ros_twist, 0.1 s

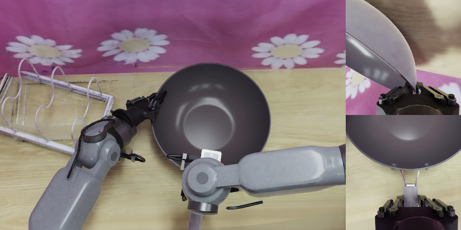R 313 -47 95, 7 1 -100, -23 -97 -2, 30. L 607 18 79, 62 -60 -51, 43 80 -42, 8. Camera 116 34 1334, 32 -3 -95, -8 -100 0

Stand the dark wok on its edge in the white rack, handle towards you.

right_twist: {linear: {x: 0.044, y: 0.027, z: 0.078}, angular: {x: 0.45, y: -0.11, z: -0.23}}
right_gripper: {position: 0.000}
left_twist: {linear: {x: 0.060, y: -0.047, z: 0.129}, angular: {x: 0.37, y: -0.09, z: -0.24}}
left_gripper: {position: 0.000}
